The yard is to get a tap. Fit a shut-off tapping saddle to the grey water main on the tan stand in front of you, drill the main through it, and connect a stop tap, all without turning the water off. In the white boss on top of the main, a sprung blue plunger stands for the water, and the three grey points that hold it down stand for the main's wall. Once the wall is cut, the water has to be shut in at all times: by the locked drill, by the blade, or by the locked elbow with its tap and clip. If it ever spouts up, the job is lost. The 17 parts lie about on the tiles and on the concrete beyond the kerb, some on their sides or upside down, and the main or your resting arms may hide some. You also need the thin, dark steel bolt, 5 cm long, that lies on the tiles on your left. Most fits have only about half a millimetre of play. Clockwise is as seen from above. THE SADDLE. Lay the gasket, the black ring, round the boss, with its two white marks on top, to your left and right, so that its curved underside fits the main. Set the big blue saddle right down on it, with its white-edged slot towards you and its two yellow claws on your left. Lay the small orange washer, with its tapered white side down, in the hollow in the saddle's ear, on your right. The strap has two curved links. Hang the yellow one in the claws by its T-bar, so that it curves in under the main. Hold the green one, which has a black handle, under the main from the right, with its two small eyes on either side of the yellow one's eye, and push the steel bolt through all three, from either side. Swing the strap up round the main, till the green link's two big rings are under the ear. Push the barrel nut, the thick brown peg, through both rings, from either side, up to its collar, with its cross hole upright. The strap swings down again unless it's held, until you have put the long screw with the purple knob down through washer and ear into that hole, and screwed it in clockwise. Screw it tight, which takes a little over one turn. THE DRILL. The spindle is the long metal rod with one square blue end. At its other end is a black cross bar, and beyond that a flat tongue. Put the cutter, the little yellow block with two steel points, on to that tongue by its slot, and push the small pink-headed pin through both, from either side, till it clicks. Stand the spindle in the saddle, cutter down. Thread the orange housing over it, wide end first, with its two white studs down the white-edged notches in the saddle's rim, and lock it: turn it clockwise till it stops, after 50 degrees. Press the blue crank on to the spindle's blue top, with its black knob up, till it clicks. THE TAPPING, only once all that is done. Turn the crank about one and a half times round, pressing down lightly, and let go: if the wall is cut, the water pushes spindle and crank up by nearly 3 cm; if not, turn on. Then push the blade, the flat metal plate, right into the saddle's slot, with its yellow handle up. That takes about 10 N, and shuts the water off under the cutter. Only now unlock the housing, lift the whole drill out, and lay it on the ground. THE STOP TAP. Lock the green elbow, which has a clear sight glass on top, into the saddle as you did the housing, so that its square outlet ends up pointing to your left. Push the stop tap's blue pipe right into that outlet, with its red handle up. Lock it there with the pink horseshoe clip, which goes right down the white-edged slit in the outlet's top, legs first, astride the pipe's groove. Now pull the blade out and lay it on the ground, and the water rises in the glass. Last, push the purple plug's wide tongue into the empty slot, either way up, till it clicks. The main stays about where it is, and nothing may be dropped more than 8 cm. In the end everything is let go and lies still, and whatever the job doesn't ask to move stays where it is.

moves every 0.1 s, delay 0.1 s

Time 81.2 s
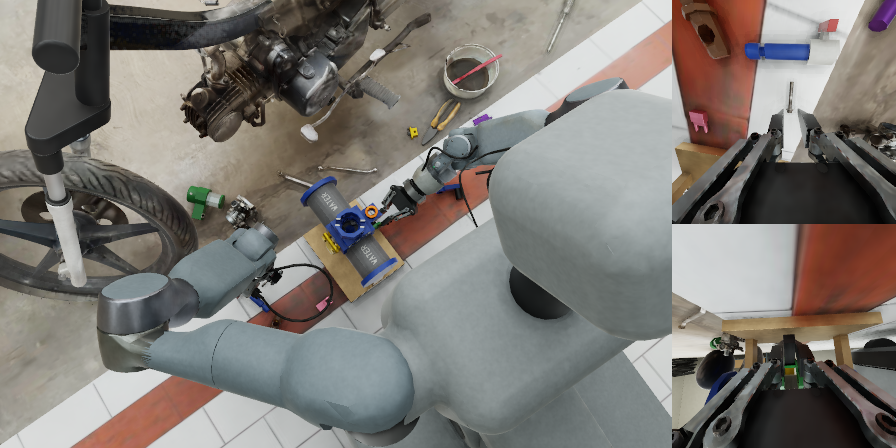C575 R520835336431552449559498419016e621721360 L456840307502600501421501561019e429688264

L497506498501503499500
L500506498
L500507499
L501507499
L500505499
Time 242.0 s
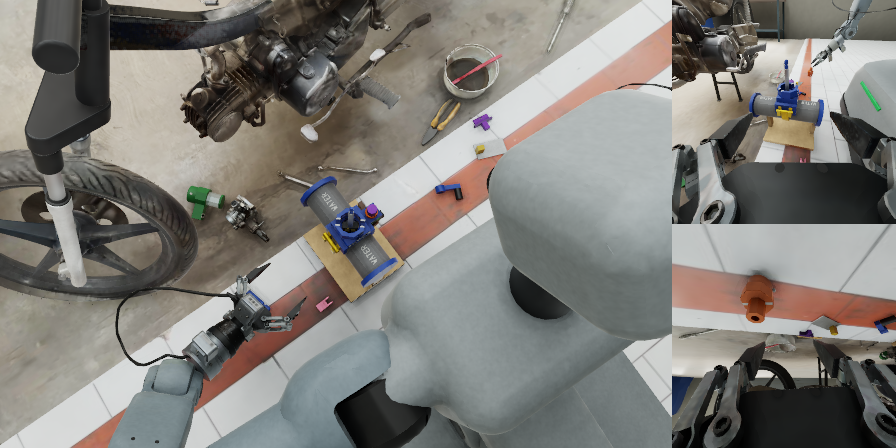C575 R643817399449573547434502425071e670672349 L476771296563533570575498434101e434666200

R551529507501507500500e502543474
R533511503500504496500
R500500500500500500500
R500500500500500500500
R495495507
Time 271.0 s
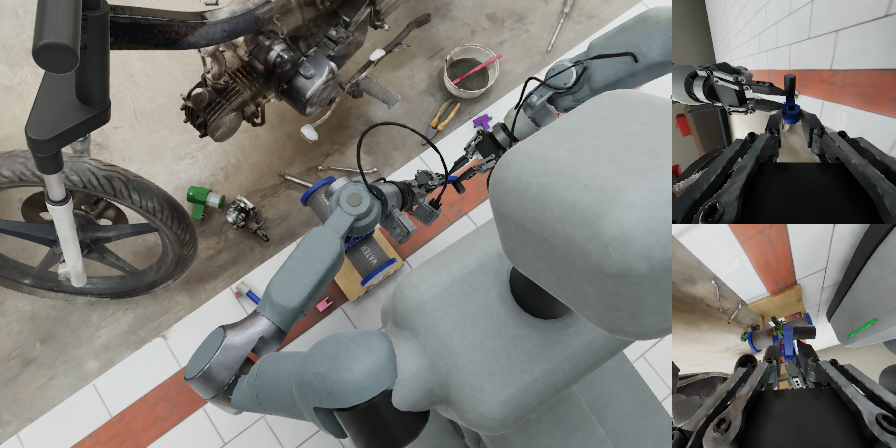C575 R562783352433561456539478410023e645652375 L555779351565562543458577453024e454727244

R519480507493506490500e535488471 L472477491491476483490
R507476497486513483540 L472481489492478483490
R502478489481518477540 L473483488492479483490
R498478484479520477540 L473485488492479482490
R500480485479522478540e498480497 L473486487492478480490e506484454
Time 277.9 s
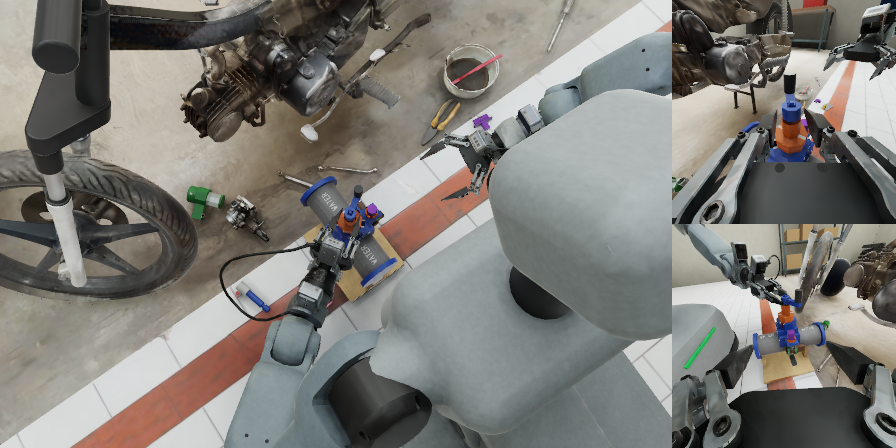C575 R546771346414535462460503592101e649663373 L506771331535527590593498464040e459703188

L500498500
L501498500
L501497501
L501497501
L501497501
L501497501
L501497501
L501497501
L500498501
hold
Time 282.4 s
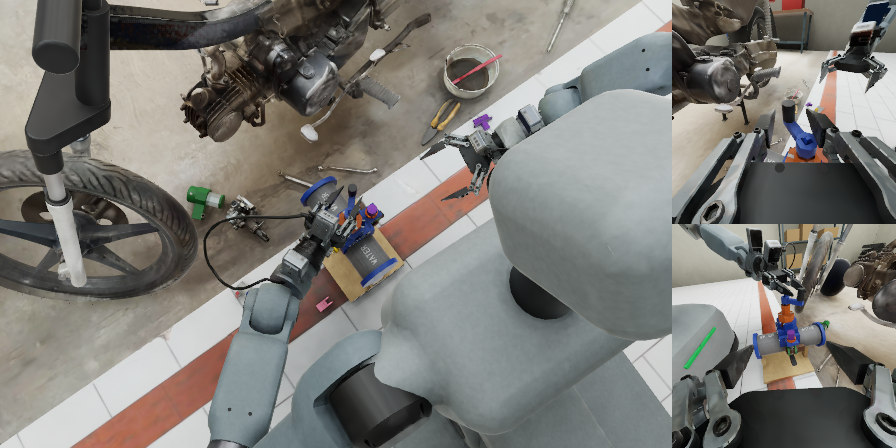C575 R546771346414535462460503592101e649663373 L507765340549526583586498450043e454707196

L502501505
L502500504500500500488
L502501503500500500488
L501500502500500500460
L500500500500500500466
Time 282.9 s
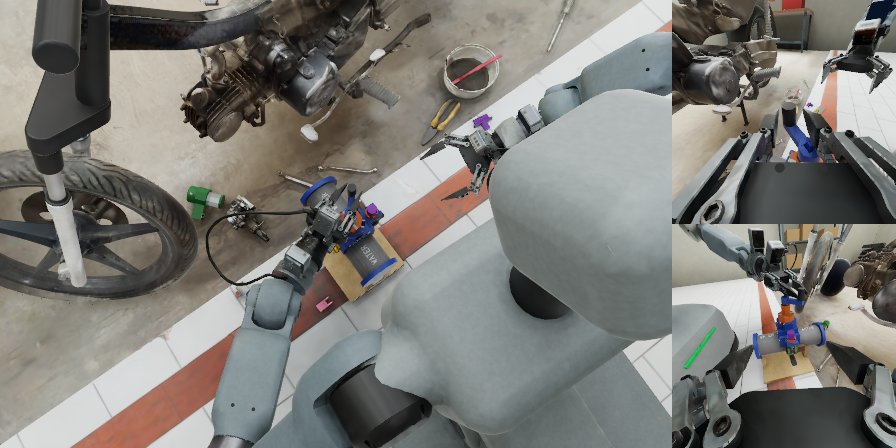C575 R546771346414535462460503592101e649663373 L508765342549527583586499450028e455709197

L500499500500500500478
L500499500501500500483
L500499500501500500483
L500500500500500499483
hold
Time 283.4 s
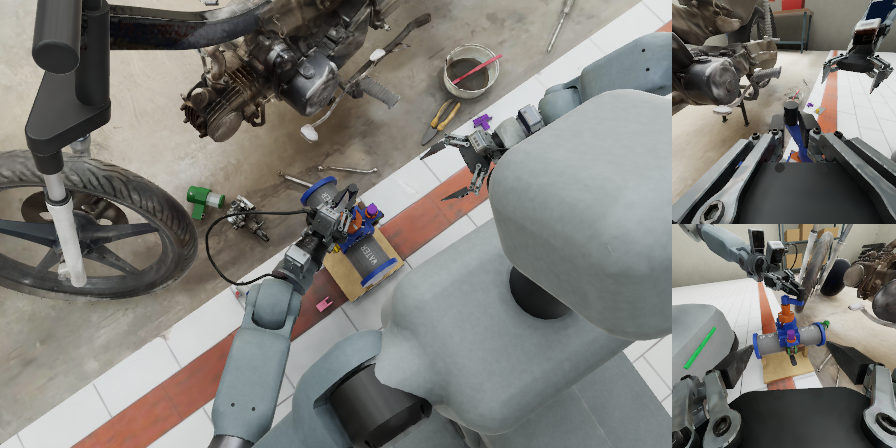C575 R546771346414535462460503592101e649663373 L508765342549526583586499450018e455709198

hold
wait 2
L504500499
L507501498
L513501495
L516501493
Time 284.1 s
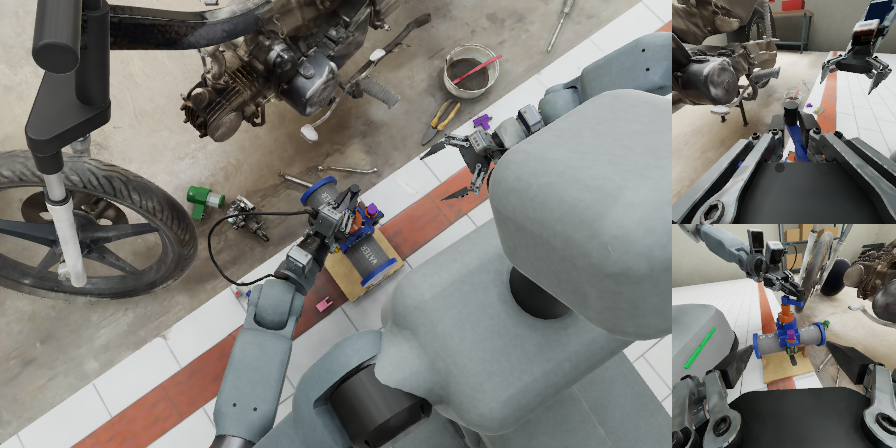C575 R546771346414535462460503592101e649663373 L509765342549526583586499450018e456709197

L518501488
L518500484
L516501479
L513501477
L507501476
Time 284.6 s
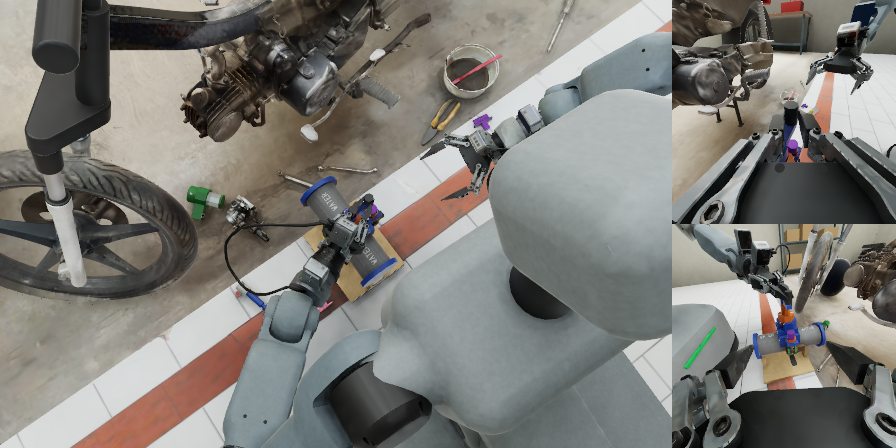C575 R546771346414535462460503592101e649663373 L516765336549525584587499450018e457707193

L503501475
L497502476e497480487
L493502477e496480489
L488502480
L485502482
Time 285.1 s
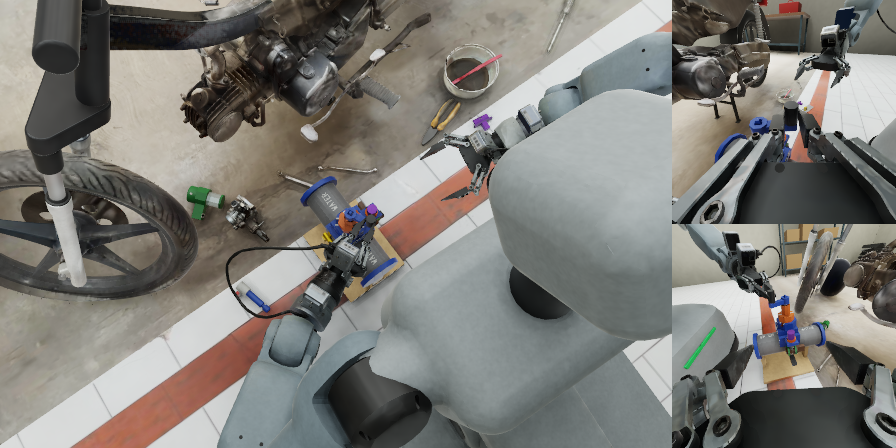C575 R546771346414535462460503592101e649663373 L516765325549525583586498450018e455698188

L481502486
L479503488
L477503493
L476503497
L475503503
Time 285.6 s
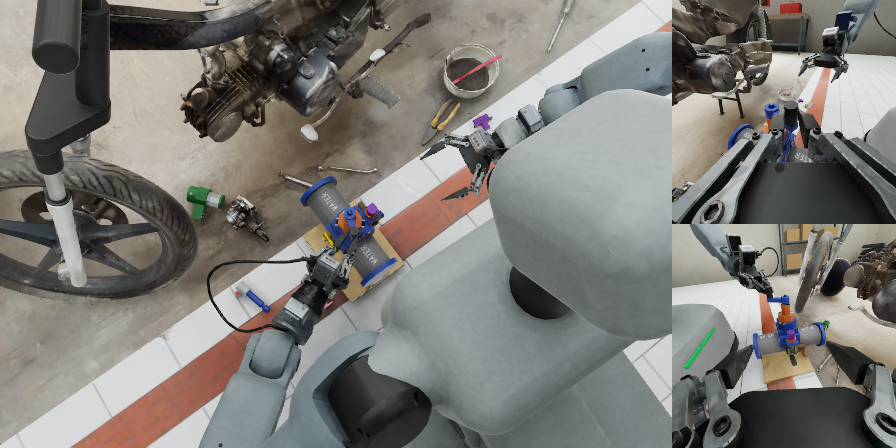C575 R546771346414535462460503592101e649663373 L507765319549525583586497450018e450690188

L475503507
L477503512
L480502515e503510502
L484502519e506516502
L487502521
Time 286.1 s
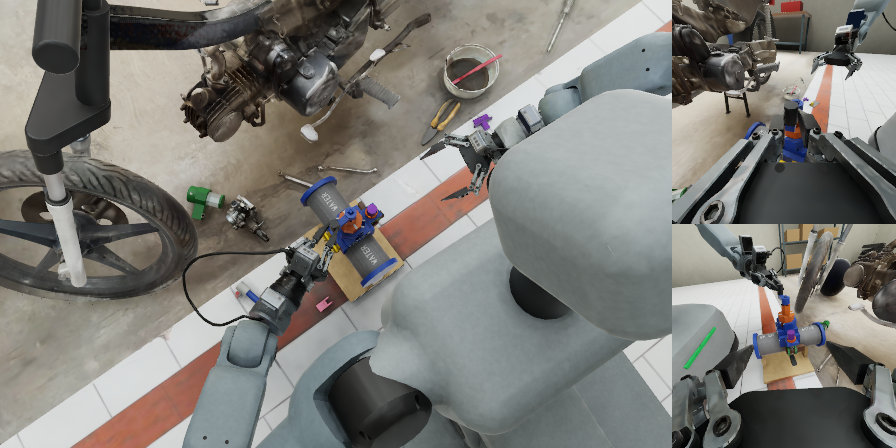C575 R546771346414535462460503592101e649663373 L497765324550526583586498449018e449691190

L493501522
L497501522
L504501521
L507502521
L512501518
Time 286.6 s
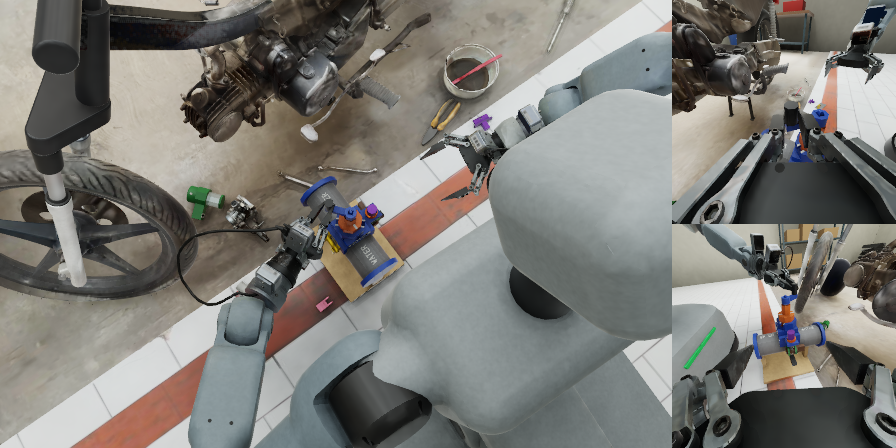C575 R546771346414535462460503592101e649663373 L496765335549526583586498450018e452701193

L514501516
L518501512
L521500509
L523500504e513513499
L523500501e513511497
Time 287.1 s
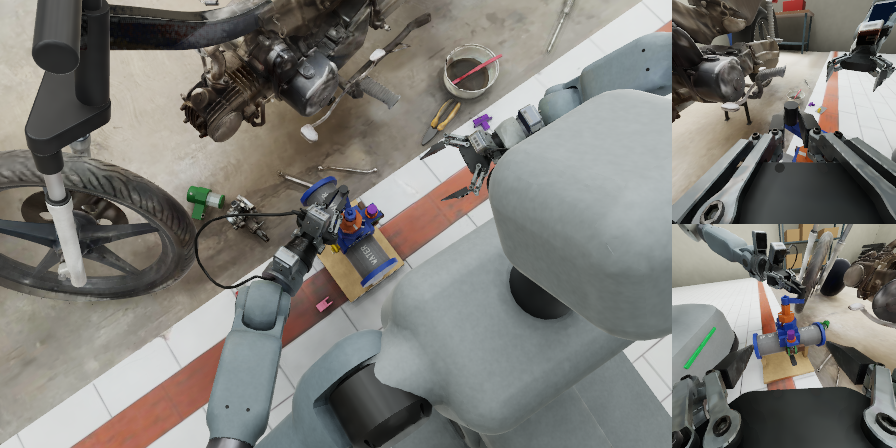C575 R546771346414535462460503592101e649663373 L504766342549526583586498450018e456709196

L522500496
L522500492
L521501486
L519501483
L514501480
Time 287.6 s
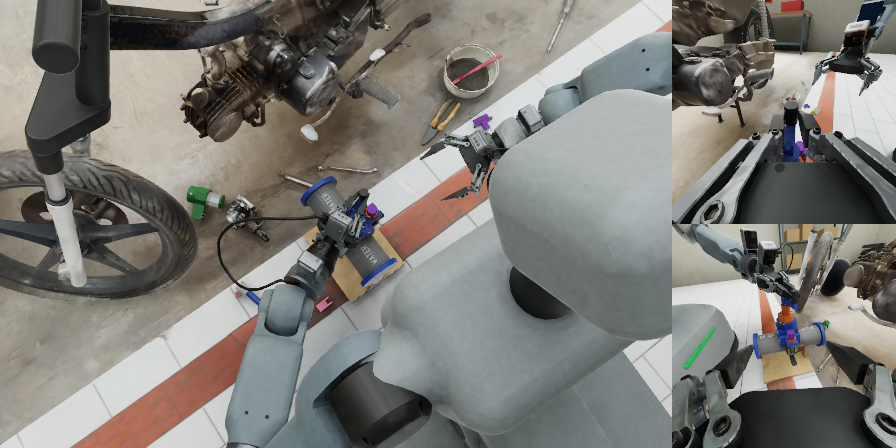C575 R546771346414535462460503592101e649663373 L514765339549525584587499450018e460710194

L511501477
L506501476
L502501476
L496501477
L492501477
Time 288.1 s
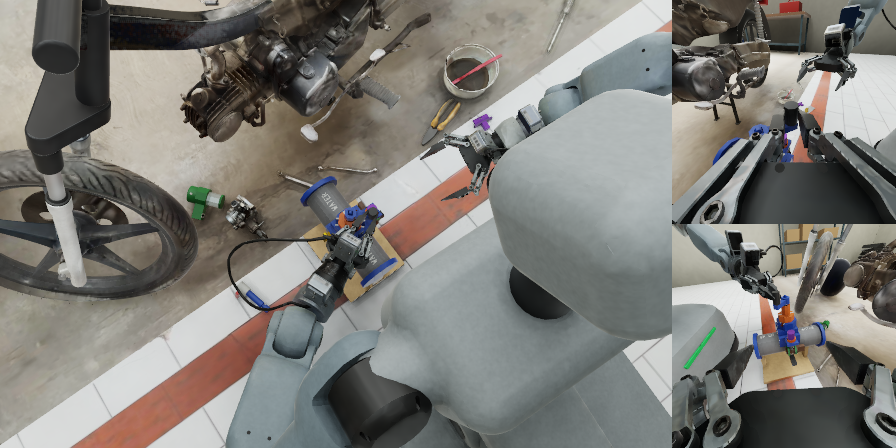C575 R546771346414535462460503592101e649663373 L518765329549525583586498450017e459703188

L487502480e494479490
L484502482e494480492
L489503489
L488504493
L487503494
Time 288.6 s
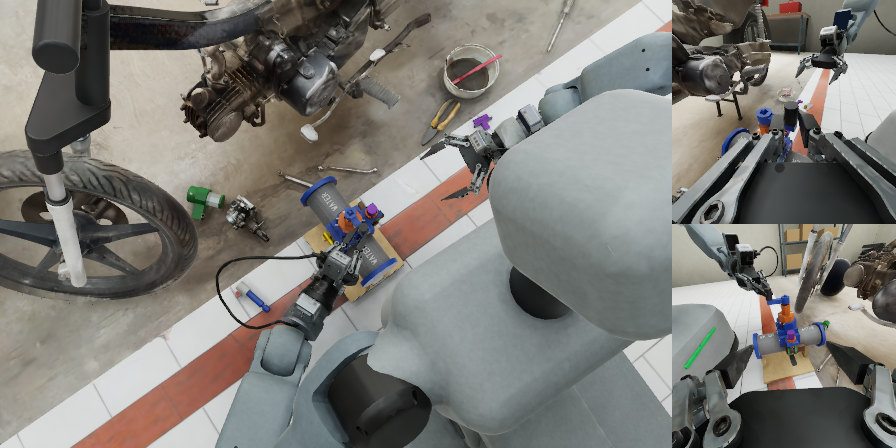C575 R546771346414535462460503592101e649663373 L513764321549525583586498450017e456695185

L485503494
L491503495
L492503497
L492503498
L491503499
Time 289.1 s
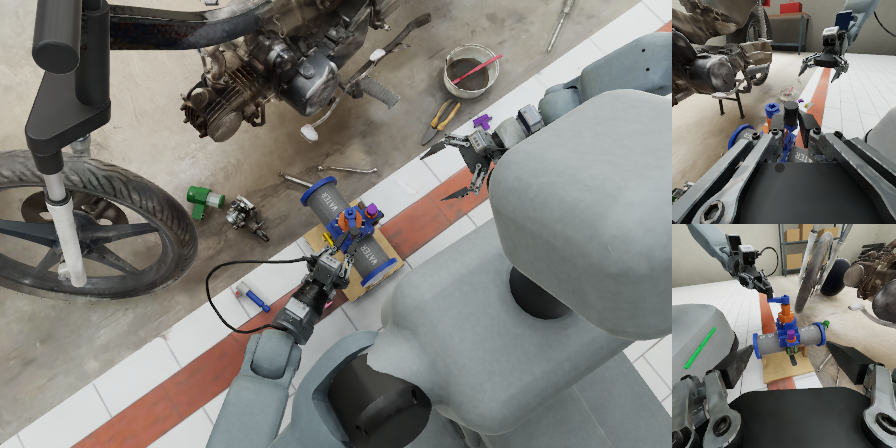C575 R546771346414535462460503592101e649663373 L508765319549525583586498450017e454691186

L492502500
L491502500
L491502500
L492502499
L495502499
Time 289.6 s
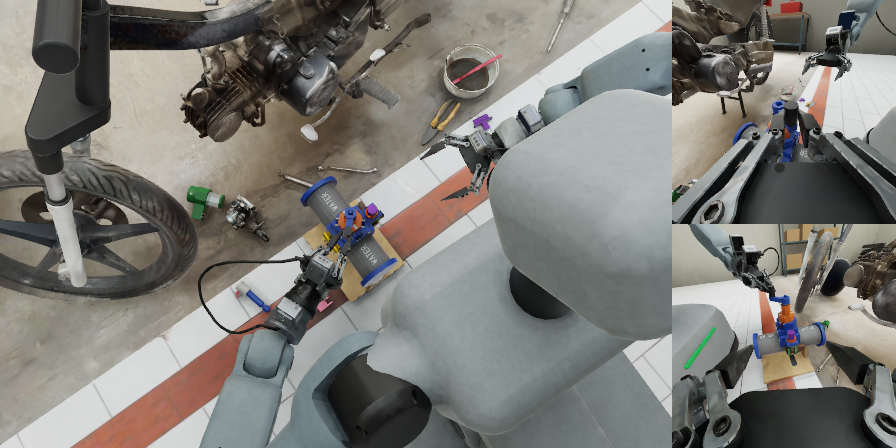C575 R546771346414535462460503592101e649663373 L505765319549525583586498450017e453690186

L497502499
L499502499499500501535
L499502499499500501535
L499500500500500501530
L499499500500500500512
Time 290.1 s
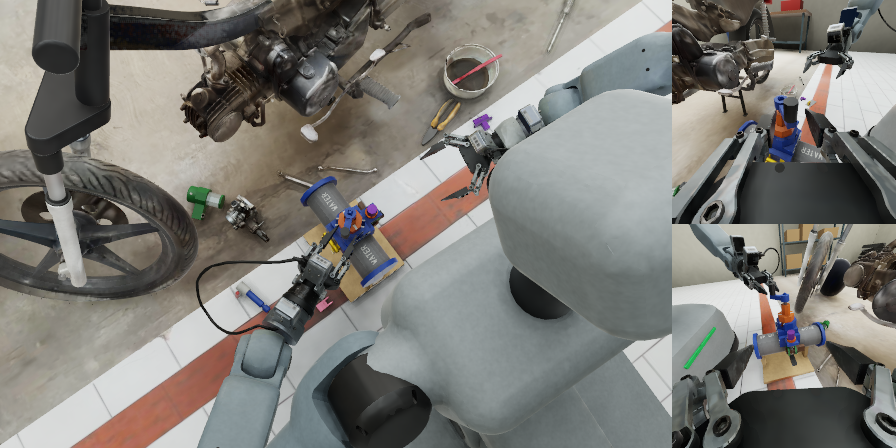C575 R546771346414535462460503592101e649663373 L504766319549526583586498450045e452690186

hold
hold
hold
hold
hold
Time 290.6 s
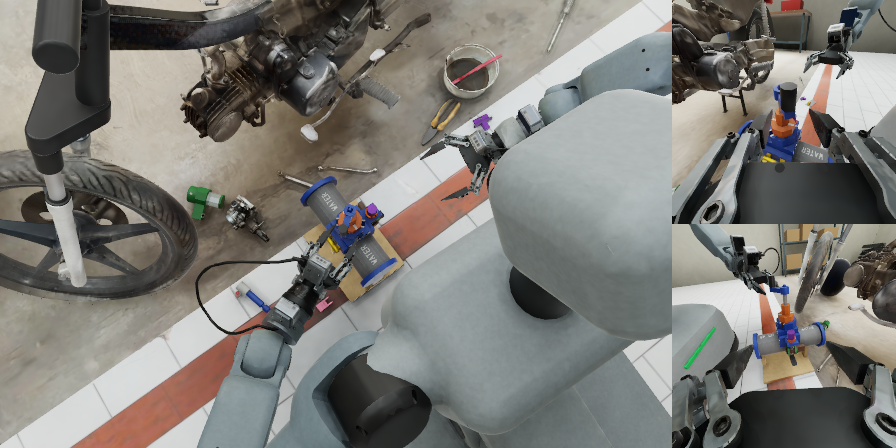C575 R546771346414535462460503592101e649663373 L504765319549526583587498450051e452690186

hold
hold
hold
R520496508498514493471 L494497490
R540493515495527487471 L488493480
R543497512493533486479 L480497473499502501500
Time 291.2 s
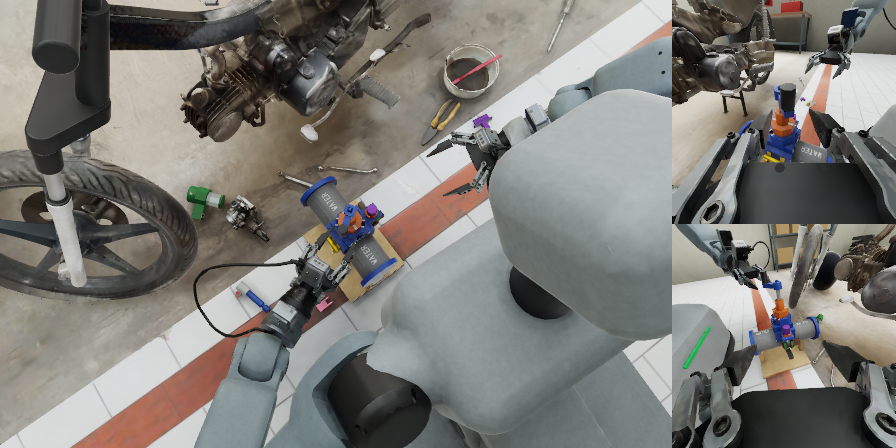C575 R552771349413541473473507596085e657661365 L502764317549526583587498450051e450686186

R533502513494533488494 L476500470499504501500
R527513516494533488500 L461511468497508503540e483469511
R525523519494533487500 L450519467495512504540e488480509
R524535517494532487500 L444521472495511505539
R524543516493531486500 L447520475495509505520
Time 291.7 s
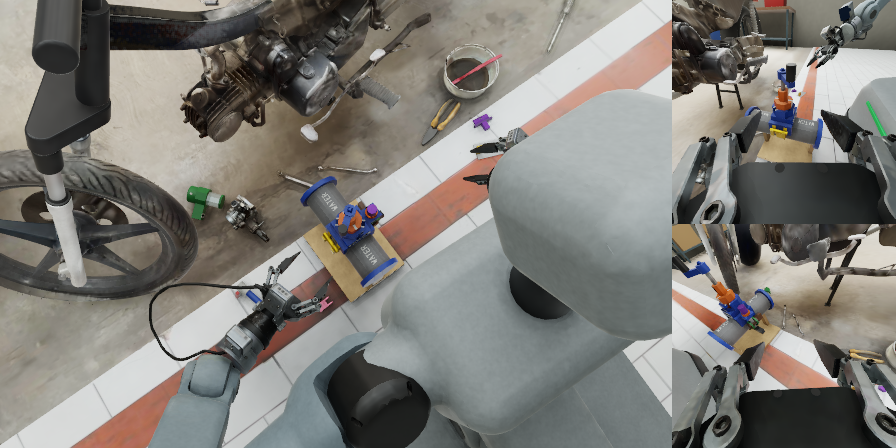C575 R571780360424563519537516592072e682664326 L486766301560529574578497438086e442672190

R522548517493528487500 L468512487497504504509
R519548521495526488500 L486506497e509509491
R519549525495524489500 L500502499e512513487
R517547529496523491500
R517541532497520493500
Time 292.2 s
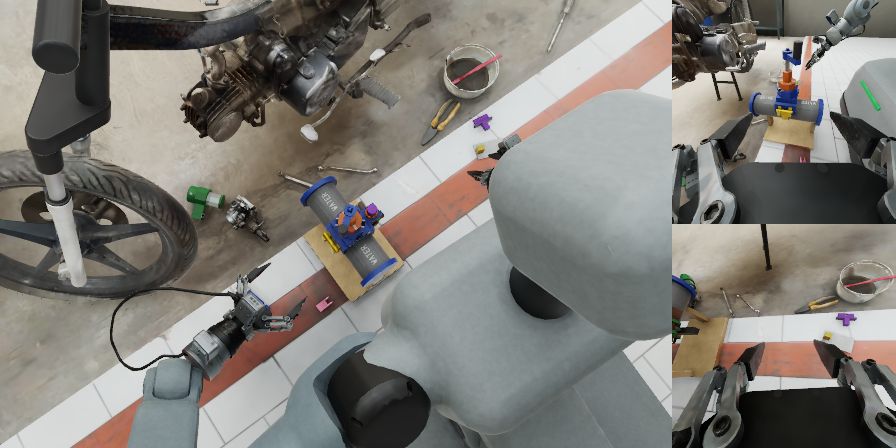C575 R584805370458580542579510560072e680682321 L476770296563535570575498434101e444673189

R517537528497517494500e484548477
R519534528498515493500e482543482 Le512513490
R519533526498514494500 Le515516487
R518532527498514494500 L498499502
R519533526498514493500 L497499501
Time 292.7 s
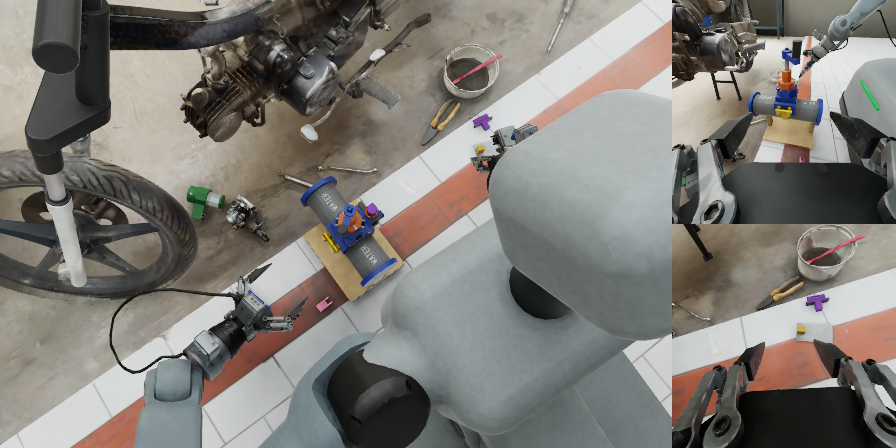C575 R593824384481586547594502535072e672705311 L476770296563535570575498434101e447677186

R510519516499508496500 Le507507495
R504507506 Le507507495
hold
hold
hold
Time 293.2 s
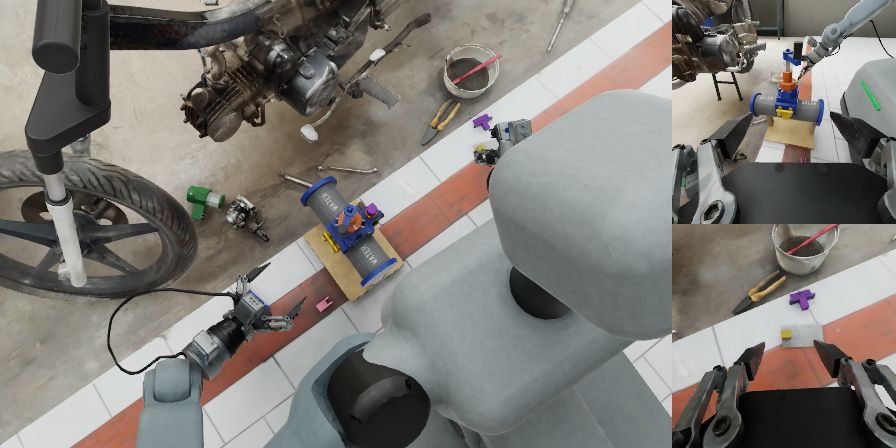C575 R597830389490588547597497525072e666713311 L476770296563534570575498434101e449678185

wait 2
R498507503499500500468
R497512506498500500468
R497513507498500500477
R498510507499500500494
R498507504
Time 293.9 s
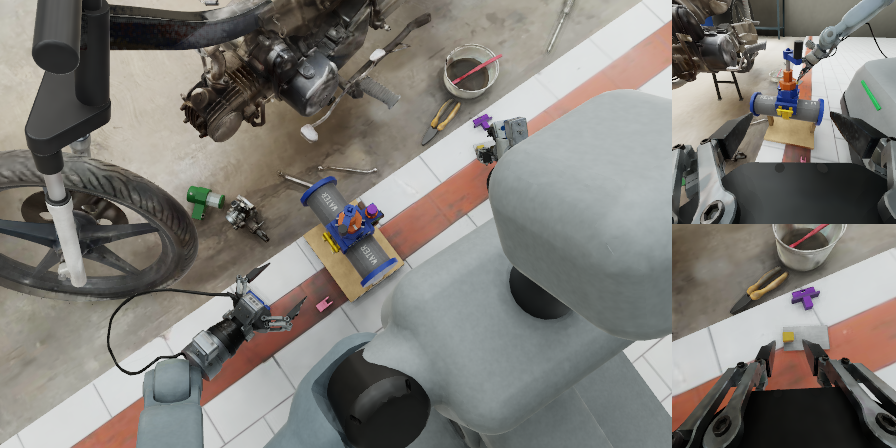C575 R596834391490589545597498526040e664715312 L476770296563535570575498434101e449678184

R499506503
R499506503
R500506504
R500506504
R500504503
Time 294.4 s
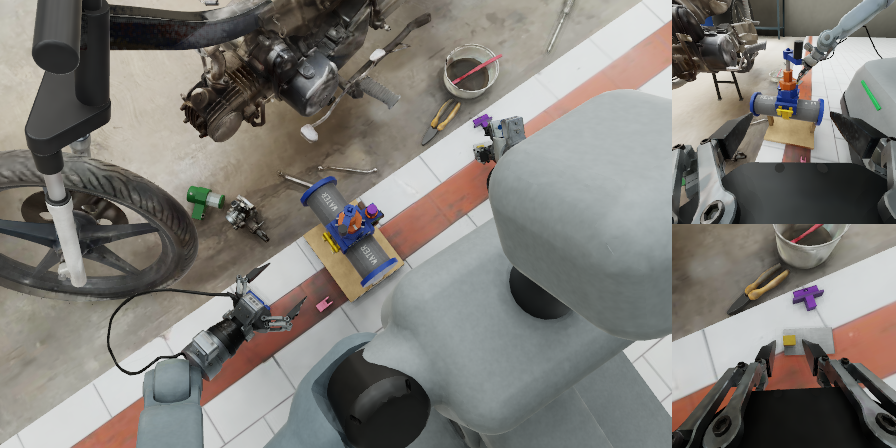C575 R595837393490589545597498526040e662718313 L476770296563535570575498434101e449678184

R500503502500500500491
R499503502500500500491
R500502501500500500462
R500500500500500500467
R500500500500500500479
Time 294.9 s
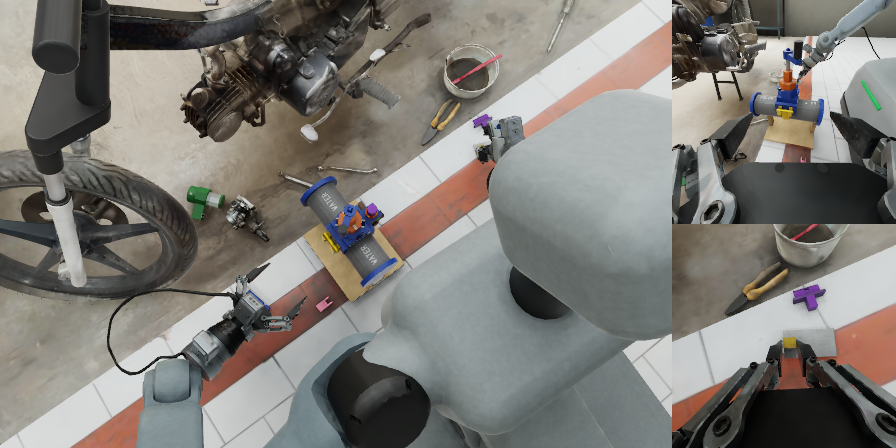C575 R595839394489589545597499525019e661718314 L476770296563535570575498434101e449678184

R500500500500500500483
R500500500500500500483
R500500500500500500483
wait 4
R501488499
R501476498
R498464495501498500490
R496459490501496500490
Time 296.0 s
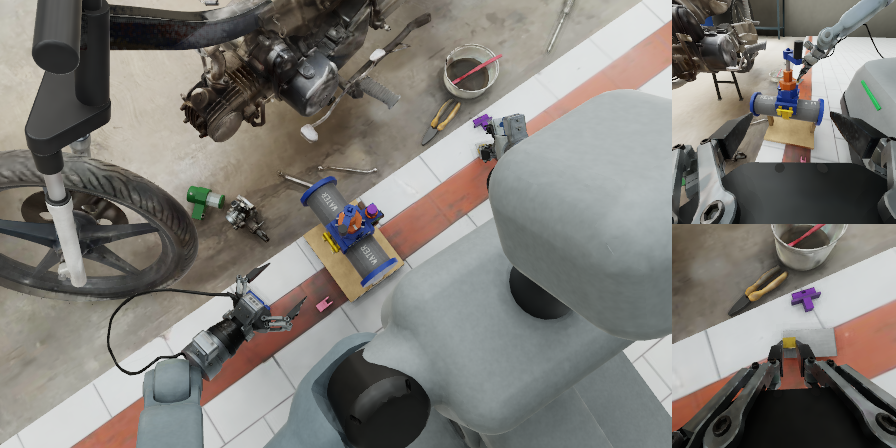C575 R596833392490589544597498526018e664715314 L476770296563535570575498434101e449678184

R485453482500488501490
R475446478500481501490
R469446473500477501490
R468448468500475502490
R469452463500474502490
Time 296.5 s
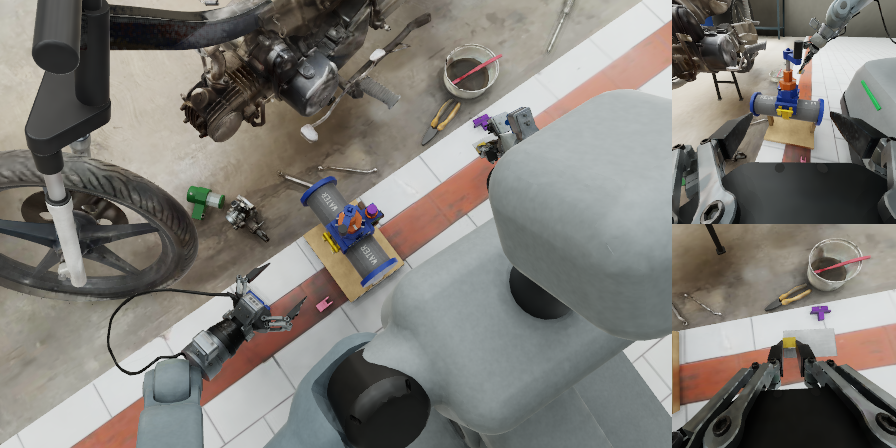C575 R587809382477589539586499551018e675696320 L476770296563535570575498434101e449678184

R470456460500474501490
R469461454500473501490
R468465451500472501490e495454540
R467471447499471501490e493468533
R467476445499470501490
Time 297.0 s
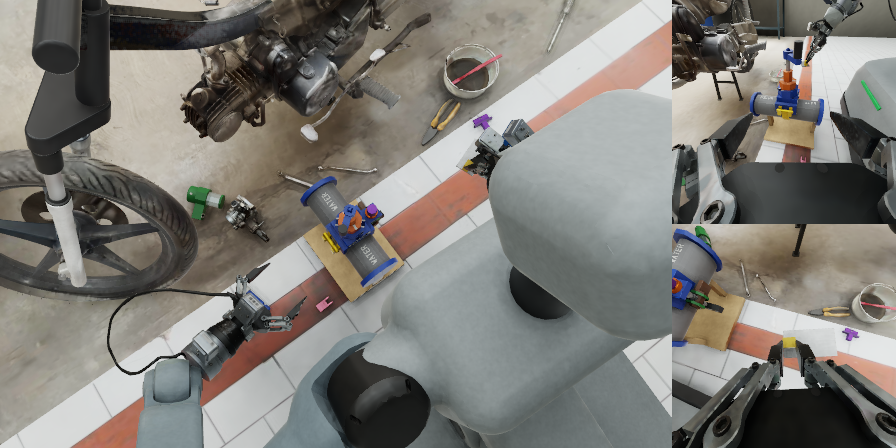C575 R572790361460589524552500585018e677674335 L476770296563535570575498434101e449678184

R466483444499471501490
R464486445499472502490
R461491446499473502490
R460495449500473502490
R457499451499474503490e465527549
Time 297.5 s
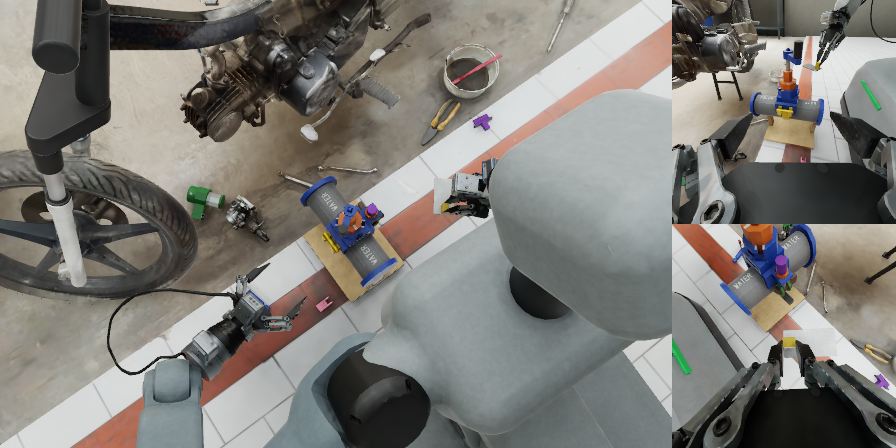C575 R556784333454589500502501600018e674682338 L476770296563535570575498434101e449678184

R458502453500473502490
R459507456500473501490e425511589
R459511456501471500490e408508593
R461515460503470499490e399505587
R465518465504470498490e396501576
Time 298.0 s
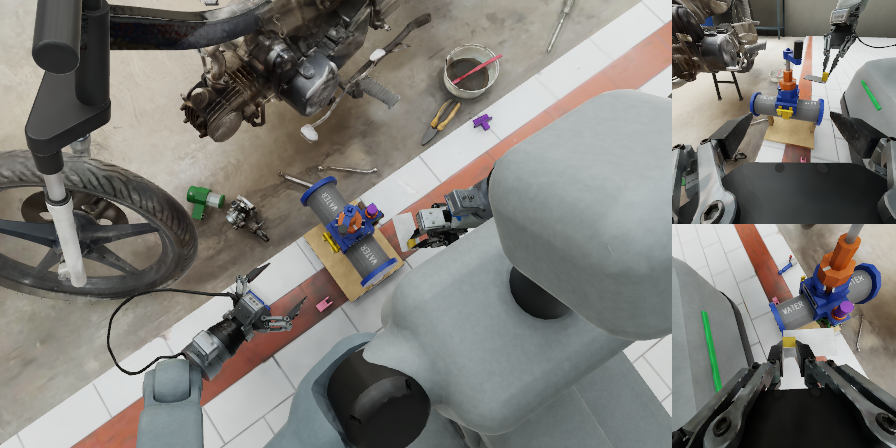C575 R537784313452586481471505596018e654692359 L476770296563535570575498434101e449678184

R468518474505473498490e402499557
R471515482504480500490
R484508490501491500490
R495503499
R501501502e497497502
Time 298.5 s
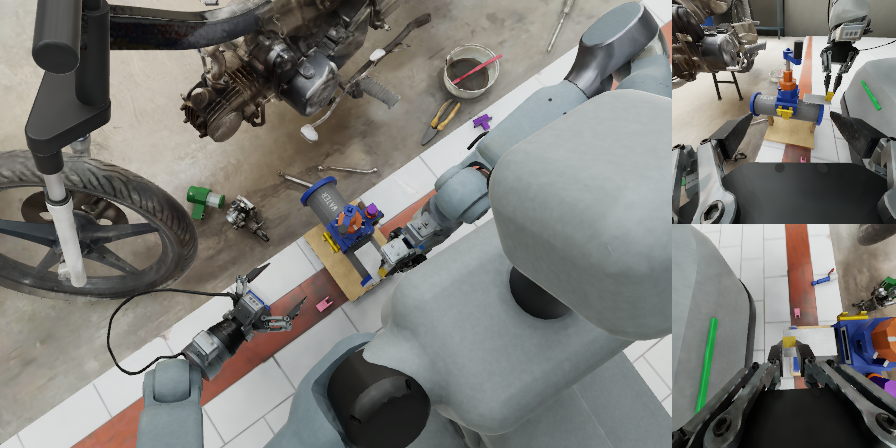C575 R524790301461587470441502581018e619695379 L476770296563535570575498434101e449678184

Re497497502
hold
hold
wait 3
R499500503
R498500505500500499490
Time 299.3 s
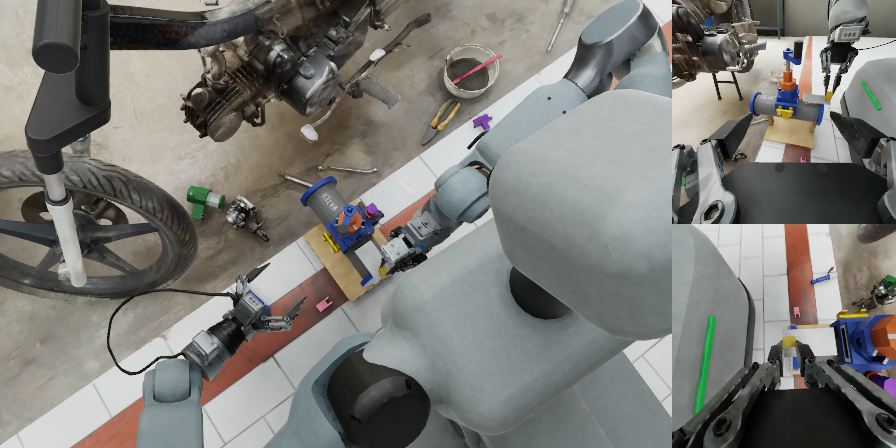C575 R524790301461587470441502581018e618694380 L476770296563535570575498434101e449678184

R499501505e487487509
R498501506500500499490e484483511
R499502508
R499502507
R500501503e492491505
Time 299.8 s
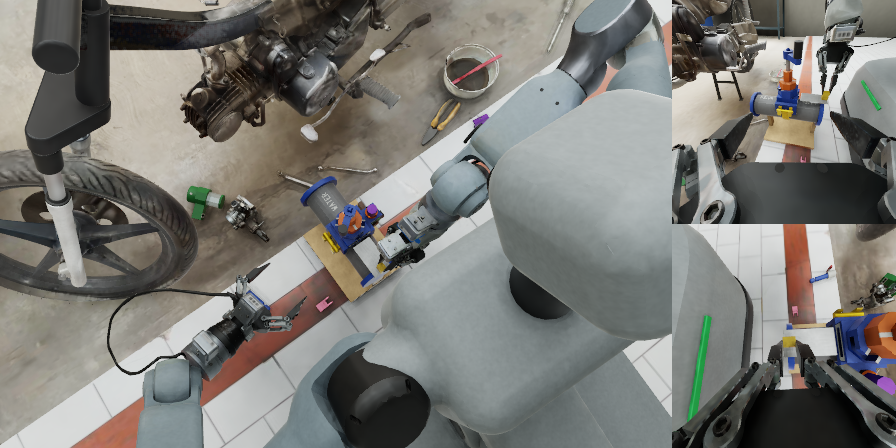C575 R523790304462587469441503581018e614689383 L476770296563535570575498434101e449678184

Re492491505
R500501502
hold
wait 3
R499501502
R498501504
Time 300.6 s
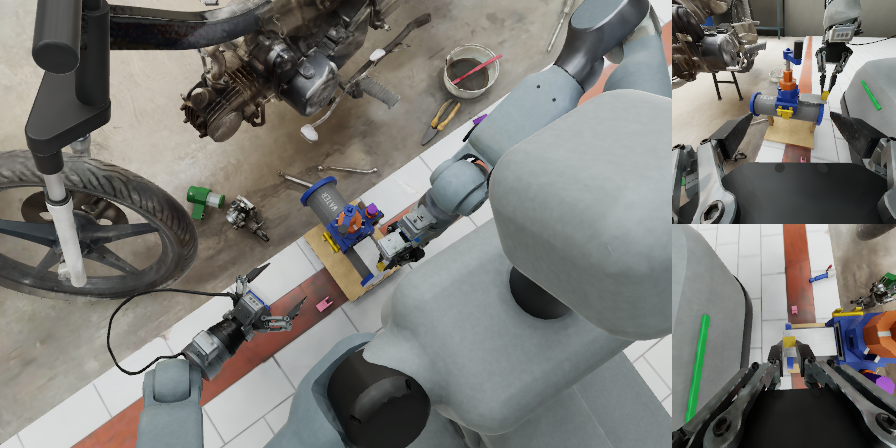C575 R523791304463588469441503581018e611687384 L476770296563535570575498434101e449678184

R497500505e486486507
R496500505e481482508
R497501507
R498501507
R499500504e491491503
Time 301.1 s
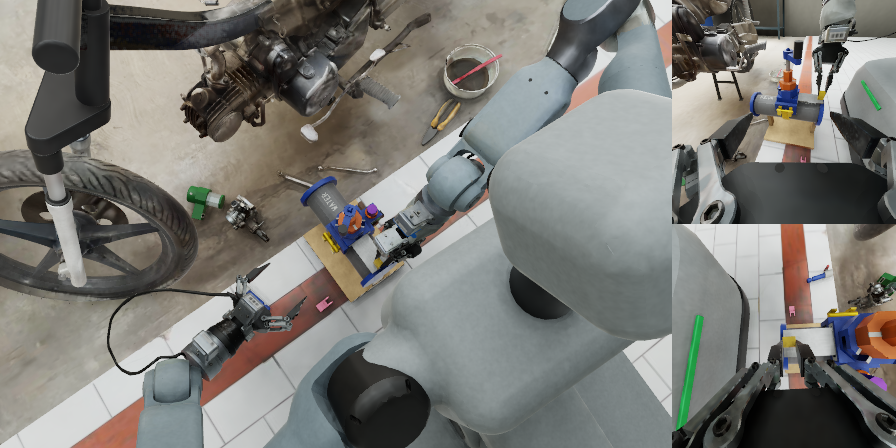C575 R521791306462588470441503581018e607682386 L476770296563535570575498434101e449678184

Re491492503
hold
hold
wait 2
R498500503
R496501506
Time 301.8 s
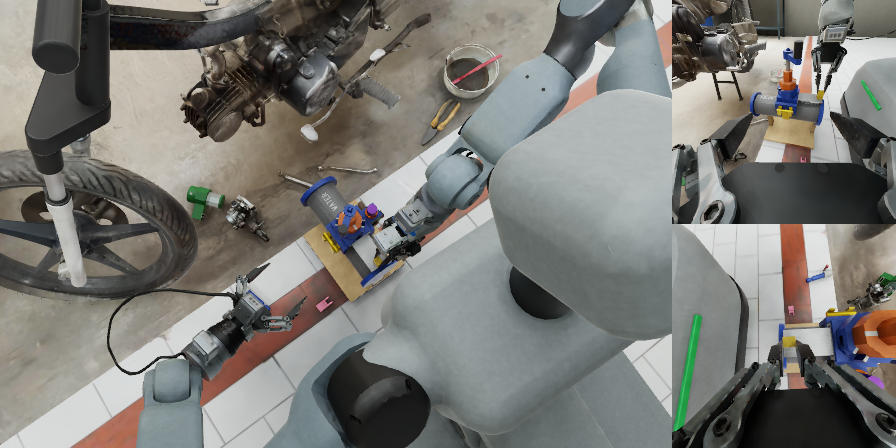C575 R521791307463588469441503581018e604680387 L476770296563535570575498434101e449678184

R495501508e487487504
R494500509e484484504
R494500510
R494500509
R495500508
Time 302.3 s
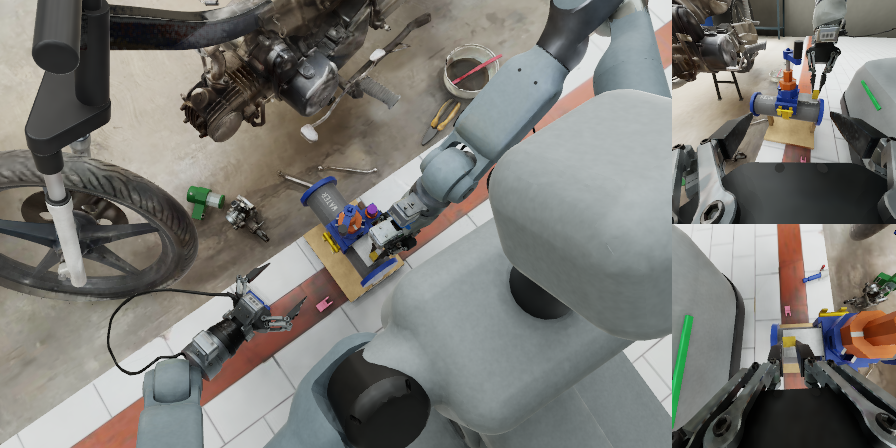C575 R519791310463588469441503581018e600675388 L476770296563535570575498434101e449678184

R494501509e489488502
R494501510e487487502
R494501511
R493501512
R492501514
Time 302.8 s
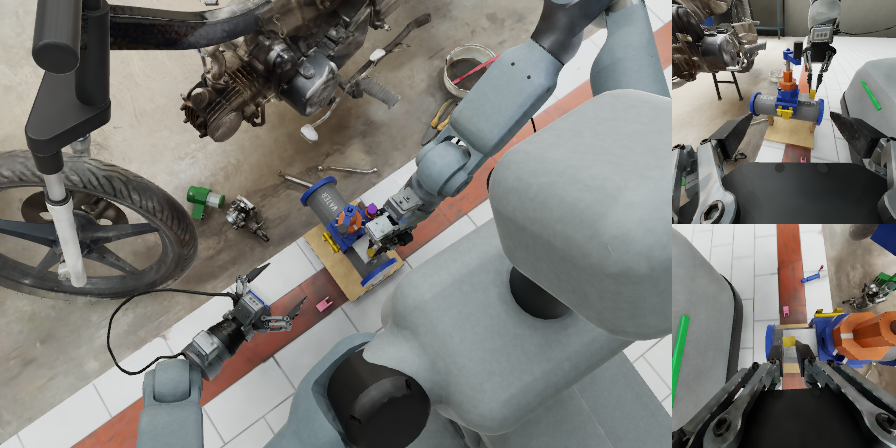C575 R518791312464587468441505580018e597671389 L476770296563535570575498434101e449678184

R491501516
R490501517e491490501
R490502516503502501490e490490501
R489502519503501502490
R488502520503502502490
